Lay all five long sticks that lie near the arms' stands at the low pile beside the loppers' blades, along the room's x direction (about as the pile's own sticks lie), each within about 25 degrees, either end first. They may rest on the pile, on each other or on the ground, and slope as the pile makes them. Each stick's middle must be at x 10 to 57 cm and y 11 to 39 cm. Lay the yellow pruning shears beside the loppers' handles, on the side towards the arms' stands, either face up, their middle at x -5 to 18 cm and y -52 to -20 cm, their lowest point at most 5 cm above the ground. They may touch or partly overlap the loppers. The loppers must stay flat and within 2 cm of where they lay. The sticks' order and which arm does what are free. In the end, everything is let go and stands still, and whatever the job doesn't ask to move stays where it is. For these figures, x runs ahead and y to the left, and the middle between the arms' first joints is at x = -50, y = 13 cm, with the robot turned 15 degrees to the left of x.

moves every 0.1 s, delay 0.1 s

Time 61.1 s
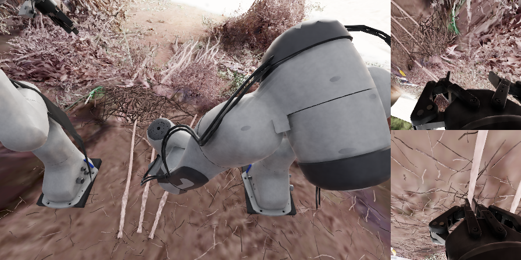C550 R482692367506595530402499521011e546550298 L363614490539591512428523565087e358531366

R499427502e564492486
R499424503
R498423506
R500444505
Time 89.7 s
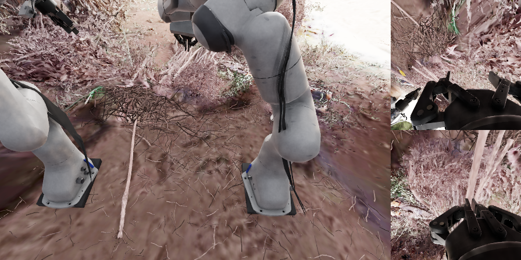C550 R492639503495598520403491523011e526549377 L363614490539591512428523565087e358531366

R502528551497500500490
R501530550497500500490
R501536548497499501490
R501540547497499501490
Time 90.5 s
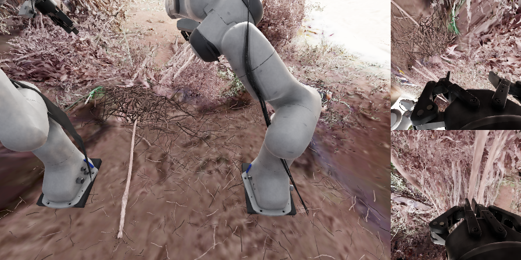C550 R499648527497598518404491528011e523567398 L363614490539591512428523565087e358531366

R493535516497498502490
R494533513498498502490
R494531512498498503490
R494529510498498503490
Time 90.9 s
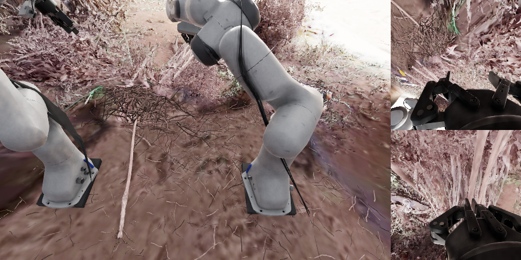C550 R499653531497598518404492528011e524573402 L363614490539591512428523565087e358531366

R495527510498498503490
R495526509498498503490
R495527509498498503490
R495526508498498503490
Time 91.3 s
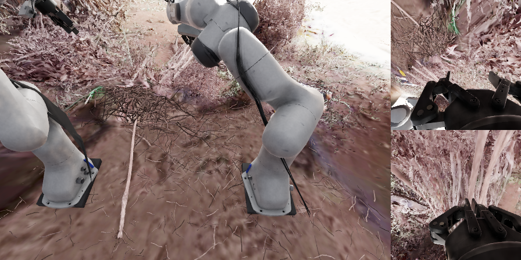C550 R499656533497598518404492528011e524575404 L363614490539591512428523565087e358531366

R495524506498498503490
R495522505498498503490
R494520504498498503490
R494519503498498503490
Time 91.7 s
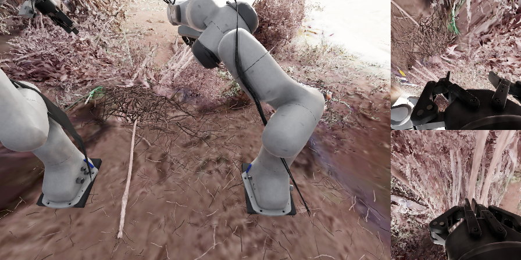C550 R499657534498598518404492528011e524577405 L363614490539591512428523565087e358531366

R494519502497498504490
R495519502497498504490
R497517502498499503490
R499512502
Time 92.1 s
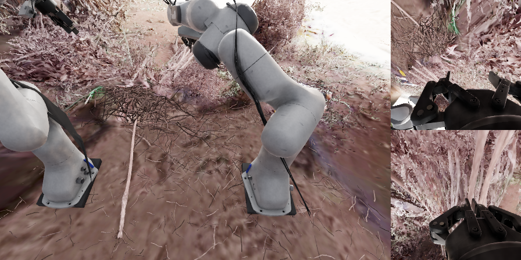C550 R498659534495598517404491527011e525578406 L363614490539591512428523565087e358531366

R498505501
R497500500
R497497499
R499497499
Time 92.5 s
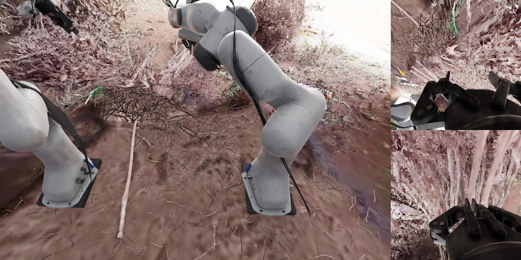C550 R498663535494599516404490527011e525581408 L363614490539591512428523565087e358531366

R501498498
R502499498
R502499498
R502499498
R502499498
R502499498
R501499498
R501499498
R501499498
R501499498
R501499498
hold
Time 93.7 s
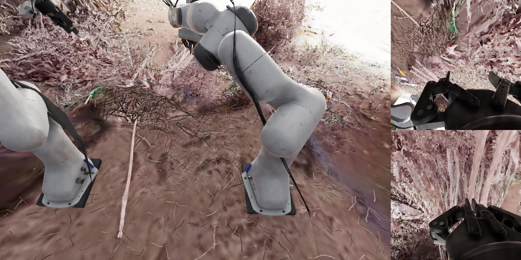C550 R498662535494598516404490527011e525580408 L363614490539591512428523565087e358531366

hold
hold
hold
R499503499
R499506500
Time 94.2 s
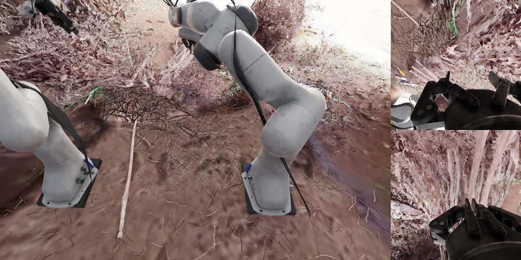C550 R498662535494599516404490527011e525580407 L363614490539591512428523565087e358531366

R500507500
R500509502
R500510503
R499510504
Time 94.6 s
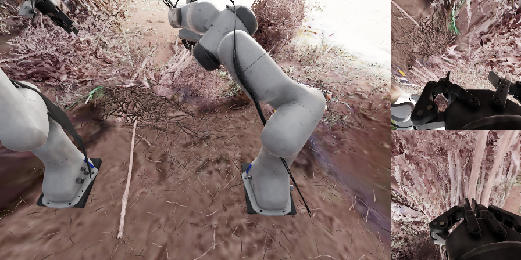C550 R498663534494599515404490527011e525580407 L363614490539591512428523565087e358531366

R498512505
R498514505
R498514506
R498514508
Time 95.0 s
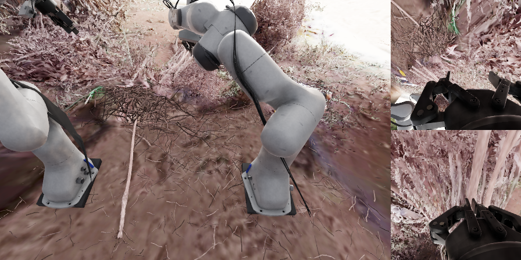C550 R498665533494599514404490528011e525580407 L363614490539591512428523565087e358531366

R498515509503499500490
R498514509503499500490
R498515509503499500490
R498516510503499500490
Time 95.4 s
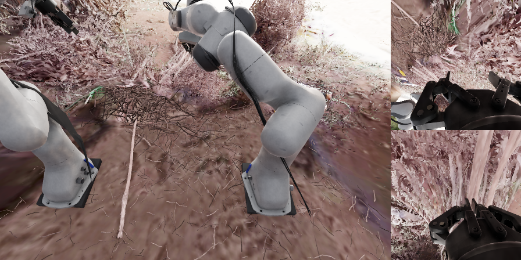C550 R498667532494599513405491528011e524581407 L363614490539591512428523565087e358531366

R498517510503498499490
R498519510503498499490
R499521510503499499490
R499521510503499500490
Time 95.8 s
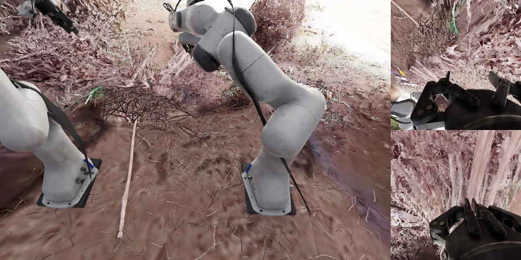C550 R498668532494599513404491528011e524581407 L363614490539591512428523565087e358531366

R500500500500500500490
R500500500
hold
hold
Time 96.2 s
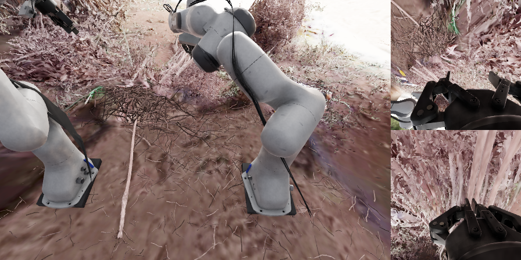C550 R498669532494599514404491527011e524582407 L363614490539591512428523565087e358531366

hold
R500500500500500500518
R500500500500500500518
R500500500500500500517
R500500500500500500508
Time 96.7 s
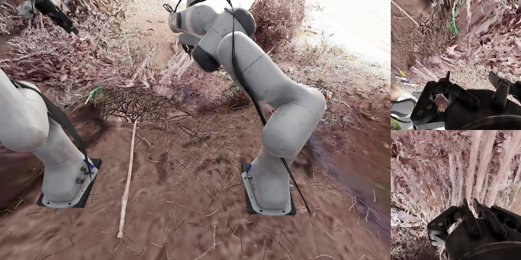C550 R498669532494599513404491527024e524582407 L363614490539591512428523565087e358531366

hold
hold
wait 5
R498483495
R496465489
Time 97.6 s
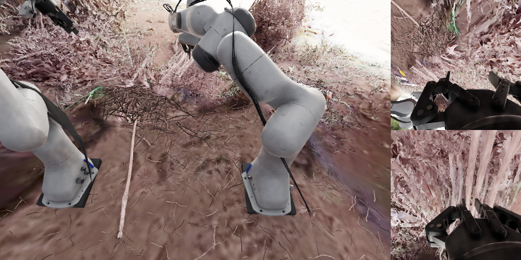C550 R498669532494599513404491527029e524582407 L363614490539591512428523565087e358531366

R491451476
R488444464
R484448451
R482456443
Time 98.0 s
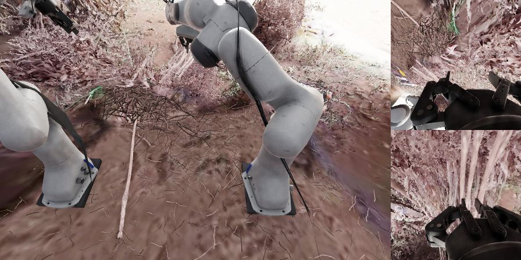C550 R494655527493599514404489526029e523573401 L363614490539591512428523565087e358531366

R484469442
R487479445e490463450
R491485452e493470456
R492489456502500498500
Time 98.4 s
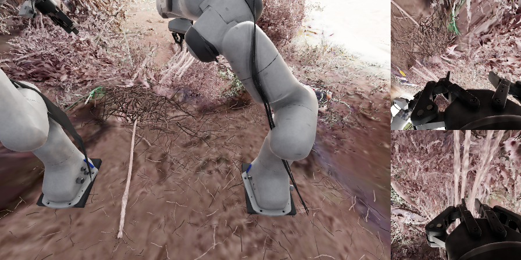C550 R487645511493599512404490526029e520561387 L363614490539591512428523565087e358531366

R490491459503500498500
R489491461504499498500
R488491461504498499506
R487491460504498499506
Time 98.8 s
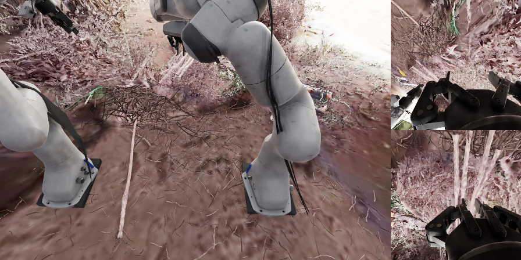C550 R483643497494599512404492525029e519554376 L363614490539591512428523565087e358531366

R487491462504498499505
R487492462505498499500e507481462
R486492462505497499500e508482462
R486493464506497499500
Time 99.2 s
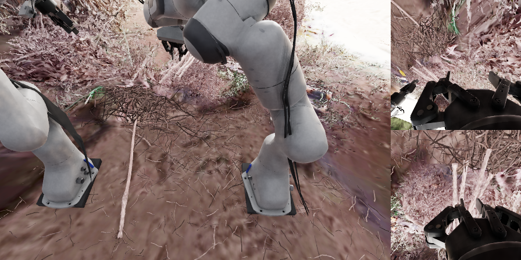C550 R478642483495599512403492522035e521548365 L363614490539591512428523565087e358531366

R485494464506497499506
R485495464506497499506
R485495466506497499500
R485496466506496499500
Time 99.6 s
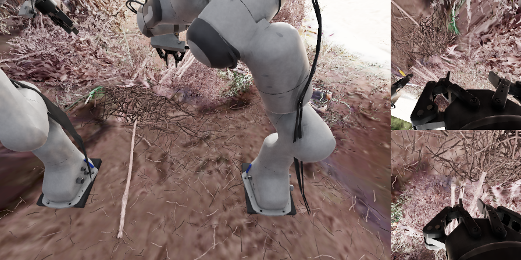C550 R473643469496599514402493518040e523545355 L363614490539591512428523565087e358531366

R484497467506496499500
R484497469507496500500
R483498469507496500500
R482499468507495500500e507496470
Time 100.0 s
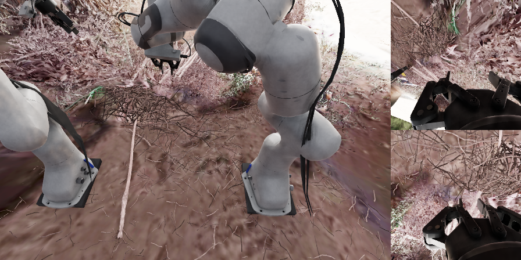C550 R469645456497599515401495513040e526542347 L363614490539591512428523565087e358531366

R482500470507496500500e505498471
R481501471507496500500
R480502472508496500500
R481502475508496500500
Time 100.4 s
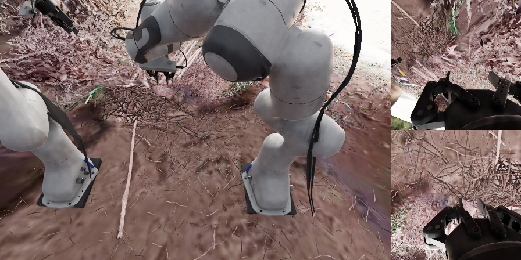C550 R464648442497599516400496508040e528541339 L363614490539591512428523565087e358531366

R481504475508496500500
R480506476509496500500
R480506478509496500500
R479507478509496500500
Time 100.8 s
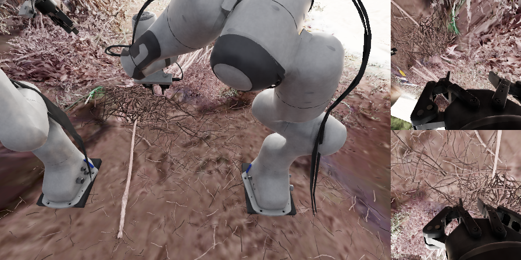C550 R460653430497598518400497502040e530541333 L363614490539591512428523565087e358531366

R478509478509496500500
R477510479509497501500
R476511478509497501500
R475512477509497501500
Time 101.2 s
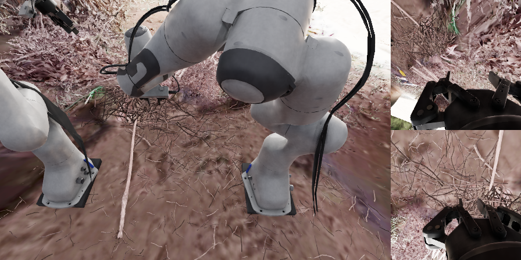C550 R456659418498598520400498497040e530542328 L363614490539591512428523565087e358531366

R475511478509497501500
R474512478508497501500
R474513477508497502500
R474512478508497502500e488521470
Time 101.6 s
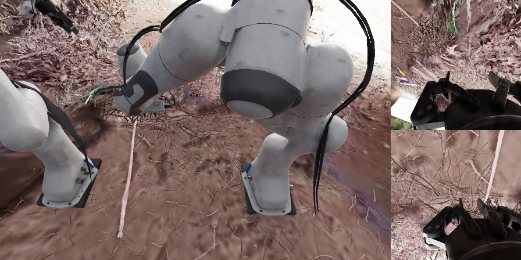C550 R453664408499598522400500494040e529544323 L363614490539591512428523565087e358531366

R474513477508497502500e488523469
R473514476508497502500
R472514478509497502500
R471514477508498502500
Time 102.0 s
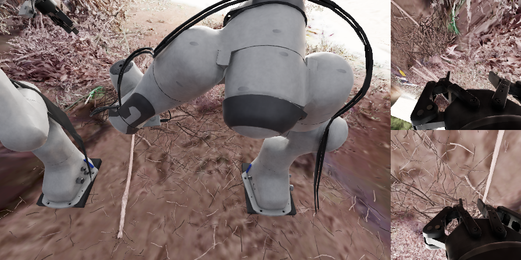C550 R448671395498597523401501489040e528548316 L363614490539591512428523565087e358531366

R469514476508498502500
R468513476507498503500
R466514475507499503500
R466514475506499503500
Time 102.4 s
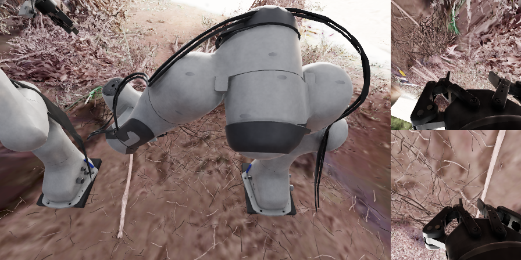C550 R445677385499597525401502487040e527552311 L363614490539591512428523565087e358531366

R467513477506500503500
R471509486505500503500
R472507489505500503500
R474506491504500503500
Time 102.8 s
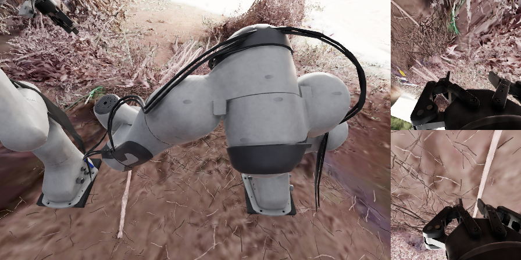C550 R441683375499596527401503486040e526556305 L363614490539591512428523565087e358531366

R475505491504500504500
R476505491503500503500
R477504493503500503500
R478503495503500503500
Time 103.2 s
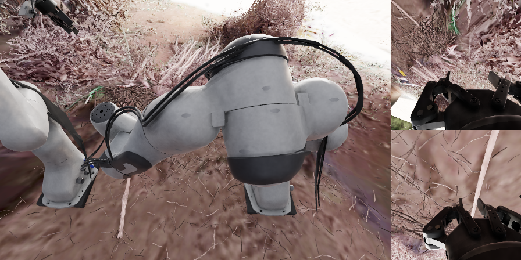C550 R439685371499596528401503486040e525558303 L363614490539591512428523565087e358531366

R479503496503501503500
R479503496503501503500
R479503496503500503500
R480502497503500503500
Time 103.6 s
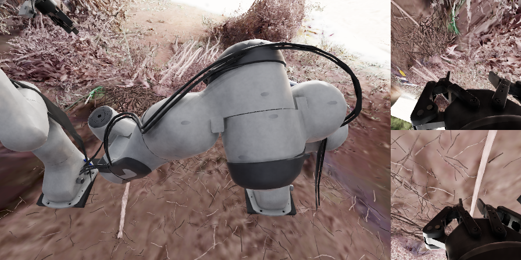C550 R437686368498596528401502486040e525560302 L363614490539591512428523565087e358531366

R481501499503500503500
R482500501503500503500
R483499502503500503500
R483498503503500503500
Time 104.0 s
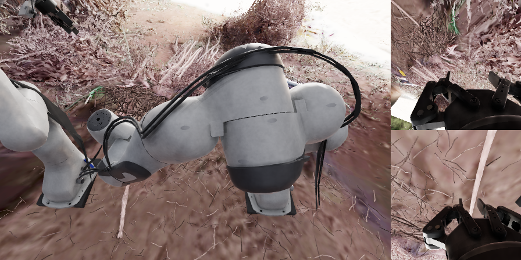C550 R437687367498596528401502486040e524561301 L363614490539591512428523565087e358531366

R483498503503500503500
R483498503503501503500
R485498503502500502500
R490499504
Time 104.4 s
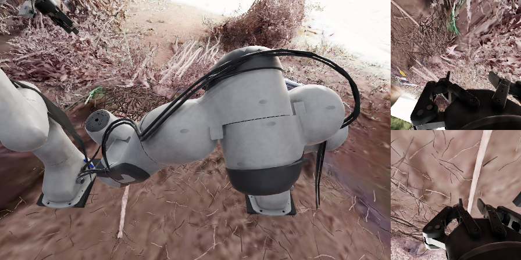C550 R434687366497596529401501486040e524562301 L363614490539591512428523565087e358531366

R494499504
R498499504
R499499503
R500499502
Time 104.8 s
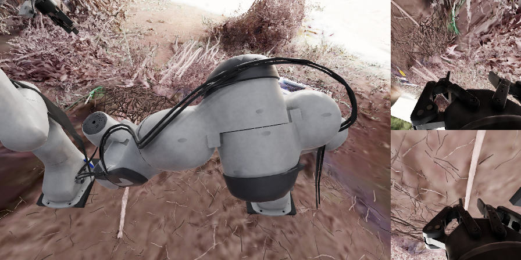C550 R432687367496595531401500486040e523564300 L363614490539591512428523565087e358531366

hold
R501499499
R502499497
R502499497e502500498
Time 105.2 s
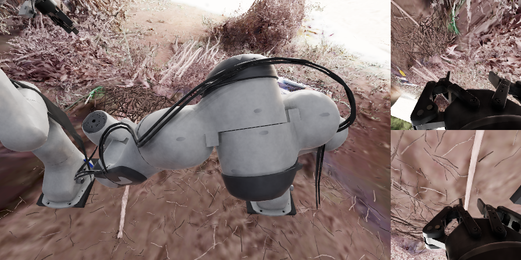C550 R432687368496595531401500487040e523564300 L363614490539591512428523565087e358531366

R502499497
R502499497
R502499498
R502499498
R502499498
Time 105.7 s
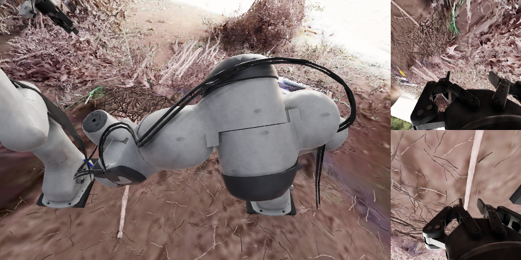C550 R432687368496595530401500486040e523564300 L363614490539591512428523565087e358531366

R502500499
hold
hold
R502501501
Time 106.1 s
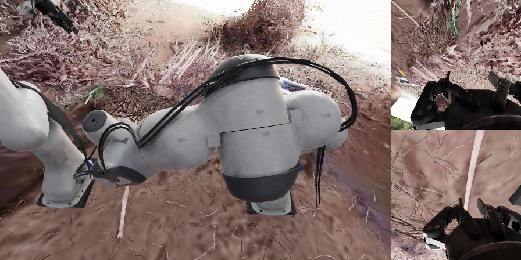C550 R432687367496595530401500486040e523564300 L363614490539591512428523565087e358531366

R501501501
R501507501501502500500
R501513502
R500519502
R500524501501502500500
R498523502
R495520504
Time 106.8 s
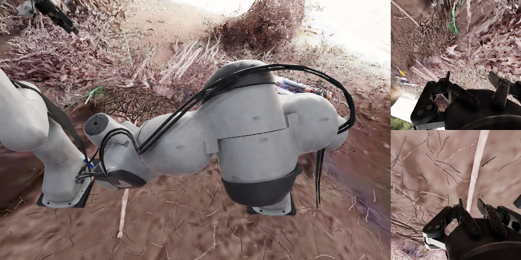C550 R434691367498596529401501487040e522566299 L363614490539591512428523565087e358531366

R492514504
R490509504
R489506503
R489504502
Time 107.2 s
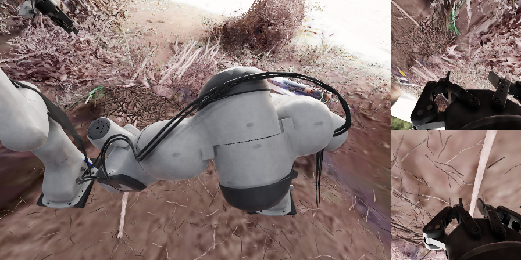C550 R435694367499595530401502488040e521568298 L363614490539591512428523565087e358531366

R492504502500501502460
R495503502500501501460
R498502501501501501463
R499500500501501501473
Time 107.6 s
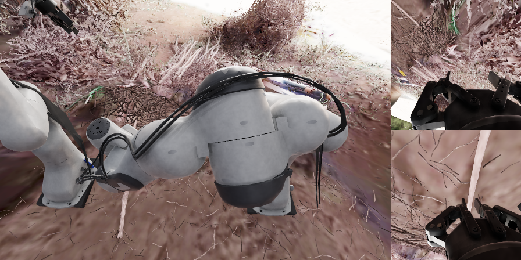C550 R432695368497595530401501488023e519568299 L363614490539591512428523565087e358531366

R500500499501501500482
R501500498500500500489
R501500498500500500490
R501500498500500500490
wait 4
R502493485
R504487472
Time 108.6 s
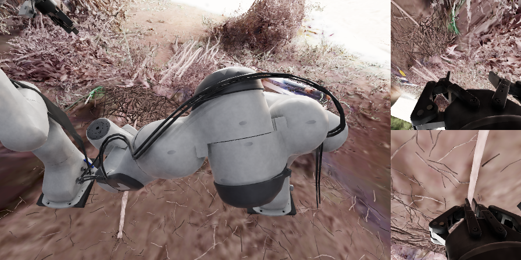C550 R432695368496595530401500489011e520569299 L363614490539591512428523565087e358531366

R506481461
R511461473
R516443489
R519432515499501497490
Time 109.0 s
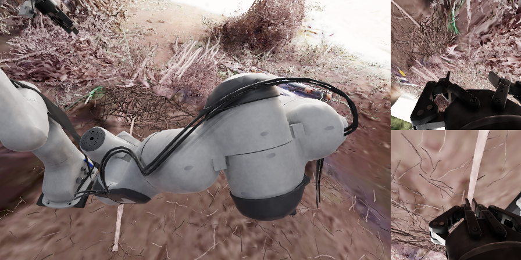C550 R431692358494595531401498488011e524568295 L363614490539591512428523565087e358531366

R521429532497501497490e527458517
R523432543496502497490e522458524
R524435546495500496490
R521457531495499496490
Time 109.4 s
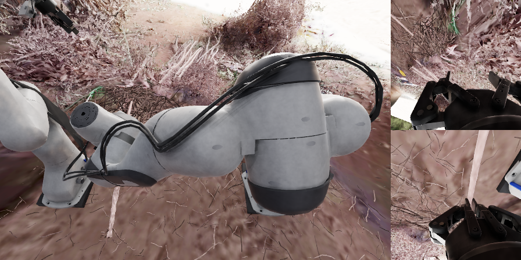C550 R431672364493594535401497489011e532561294 L363614490539591512428523565087e358531366

R518477514495498496490
R516494502495498496490
R515500498497497495490
R514500499498497495490
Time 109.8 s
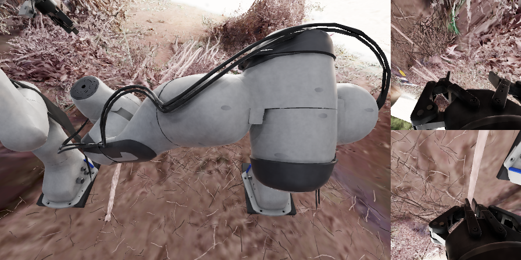C550 R433661372494594532400496491011e535554299 L363614490539591512428523565087e358531366

R512500501498498496490
R510498502498498497490
R506497502
R503497501
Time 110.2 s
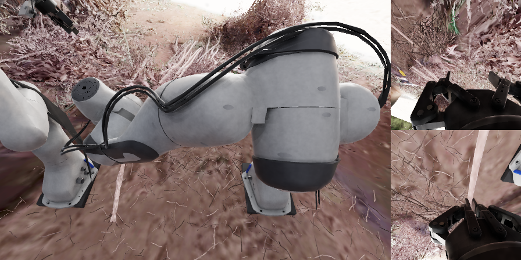C550 R436661372497595532401500489011e535554299 L363614490539591512428523565087e358531366

R501498499
hold
hold
hold
